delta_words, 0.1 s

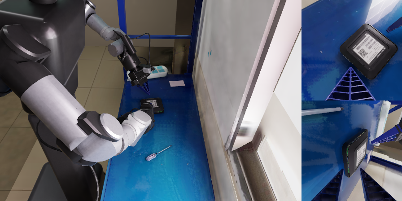R 7 752 808, 14 53 84, -8 -84 54, 35. L -9 749 943, 52 76 -39, -60 0 -80, 0. Camera 786, 0 65 76, 100 0 0

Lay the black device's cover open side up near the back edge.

R right 1 down 2 away 2 close 1 L right 1 down 3 near 3 tipaway 0
